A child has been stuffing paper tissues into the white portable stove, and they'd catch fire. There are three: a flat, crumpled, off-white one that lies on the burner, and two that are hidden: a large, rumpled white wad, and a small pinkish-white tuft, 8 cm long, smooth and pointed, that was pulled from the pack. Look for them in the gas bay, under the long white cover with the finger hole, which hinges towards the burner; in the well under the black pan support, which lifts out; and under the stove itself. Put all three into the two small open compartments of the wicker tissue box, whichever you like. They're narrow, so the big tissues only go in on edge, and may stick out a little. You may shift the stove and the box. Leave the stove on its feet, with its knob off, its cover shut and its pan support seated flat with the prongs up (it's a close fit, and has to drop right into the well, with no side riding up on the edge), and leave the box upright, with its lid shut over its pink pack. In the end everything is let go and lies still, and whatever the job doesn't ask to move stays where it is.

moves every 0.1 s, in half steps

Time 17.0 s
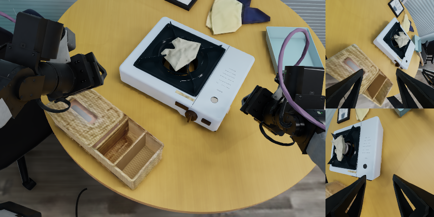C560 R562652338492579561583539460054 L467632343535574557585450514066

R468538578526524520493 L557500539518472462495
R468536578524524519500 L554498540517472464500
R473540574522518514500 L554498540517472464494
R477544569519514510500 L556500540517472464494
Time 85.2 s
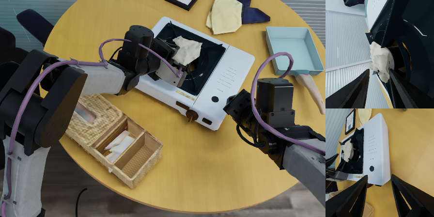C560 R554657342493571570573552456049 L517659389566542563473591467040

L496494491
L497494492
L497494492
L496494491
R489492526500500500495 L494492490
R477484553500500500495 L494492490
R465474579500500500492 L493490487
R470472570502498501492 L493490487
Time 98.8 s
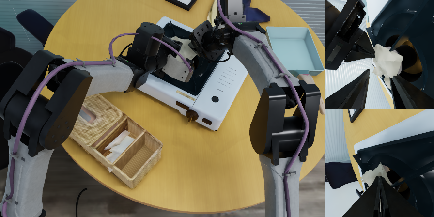C560 R527665399458574552559566454000 L519658391557546568473589463040

R501482480 L498490478491500504500
R500482482 L497484480491500504500
R501482485 L498482483494502503500
R501482485 L497482485494502503500
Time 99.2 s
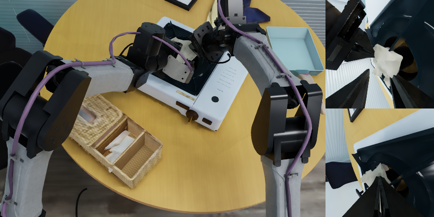C560 R528665398458574552559566454000 L519658390556548568472588461040

R500482487 L498482487
R500482491 L498482490
R500486496 L498482490
R500488500 L498482490
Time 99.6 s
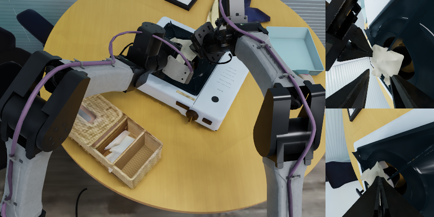C560 R528663396458575551559566453000 L518658389556549567471587460040

R499492502 L499480493
R498494504 L502482496
R498494504 L504480502
R498494504 L504480505505500496500
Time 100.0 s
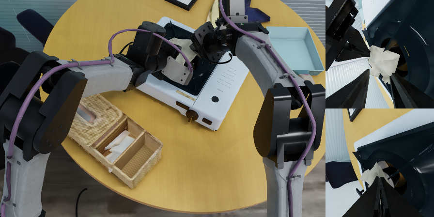C560 R528663396458575551559566453000 L518658388555552565470585457040

R498494504 L503480506507500495500
R498496504 L505480507507500495500
R498494504 L503480506507500495500
R498494504 L503480506507500495500
R501494503 L503480506506500497500
R501494503 L503480506506500497500
R501496503 L503482506506500497500
R501496503 L503482506506500497500
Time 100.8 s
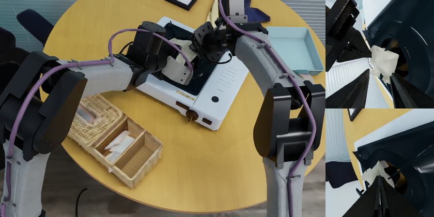C560 R528663396458575551559566453000 L518658388555552565470586458040

R501496503 L503484506505500496500
R501496503 L503488504
R501496503 L501492503
R501498503 L499494502
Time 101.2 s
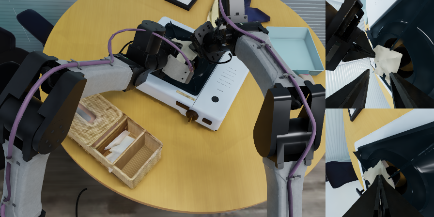C560 R528663396458575551559566453000 L519656389556550566471587459040

hold
hold
hold
hold
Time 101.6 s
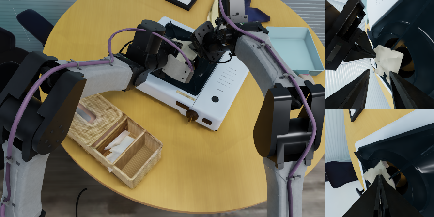C560 R528662396457574552559566454000 L519656389556549566472587459040

hold
R502500501499494502500 L496500495495496506500
R504500502499488506500 L491500491488494510500
R504500502499486506500 L489498490487494511500
R501512498497480510500 L489498490480492517506
R505532494493478510500 L486502488475490523506
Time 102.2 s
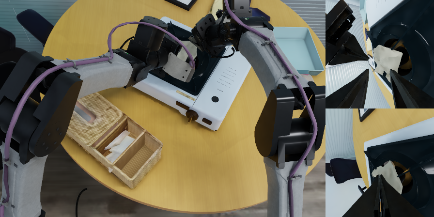C560 R527655398452570553559571461000 L518654388554555564469584454044

R505546491489480508500 L484512487465492532511
R502558492486486504500 L482524484458494537508
R498570487483490502500 L481544485459494535506
R496570486484492501500 L480576483461496531500
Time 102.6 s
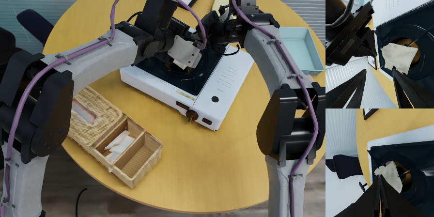C560 R528654398448568552559573465000 L519644389549563560465577447053

R497566489484494501500 L478610477464496531500
R497564492486496502500 L480616478467498528500
R499558493487496500500 L486594488477498522500
R501540494491498500500 L493568496485498515500
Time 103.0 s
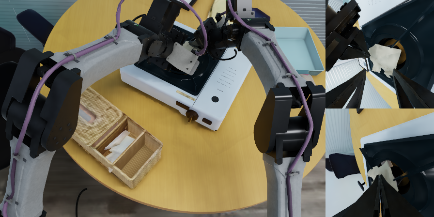C560 R527661397446570547560571462000 L518653387543573553459568439054

R502516496 L496554503492498511500
R502496501 L498554504492498511500
R504492502 L499556506492498511500
R504492502 L501556507492498511500
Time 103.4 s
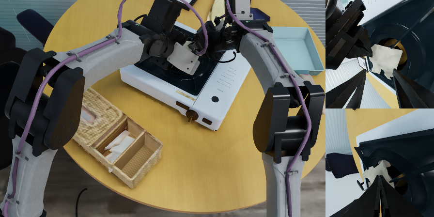C560 R527663396446571545560570461000 L518654388543573553459568439054

R504492502 L501554507492498511500
R502492501 L502552505492498511500
R499492502 L500552504490498511500
R499492502 L500554504490498511500
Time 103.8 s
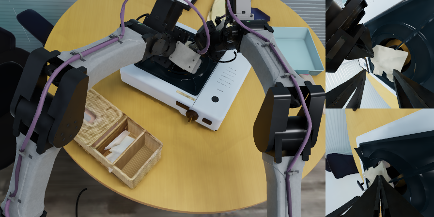C560 R528663396446571546560570461000 L520655390543573553459568439054

R500494500 L496554503490498511500
R498494499 L494554499490498511500
R498494499 L493554496490498511500
R500490500 L493552496490498511500
